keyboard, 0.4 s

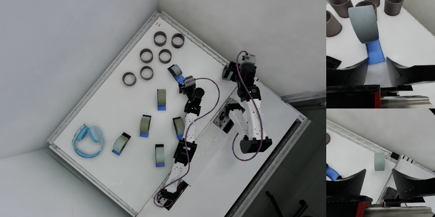R 419 1019 283, 14 67 72, 98 1 -20, 87. L 138 1157 257, -37 34 87, 92 -1 39, 56. Camera 1184, 1 100 7, 100 -1 0

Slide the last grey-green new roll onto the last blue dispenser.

R> x1 L> x27
